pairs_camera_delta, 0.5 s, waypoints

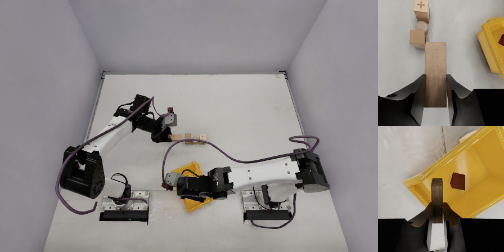R 21 270 830, -42 33 85, 19 -88 43, 15. L -85 46 917, 79 28 54, 7 84 -54, 30. Camera 963, 0 -50 -87

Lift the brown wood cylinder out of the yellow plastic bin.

R: position x=+38 y=-62 z=-22 rotation rx=+15.8 ry=-2.0 rz=-0.9 grip=-15 | L: position x=+68 y=-17 z=+21 rotation rx=+2.2 ry=+7.8 rz=+1.8 grip=-30
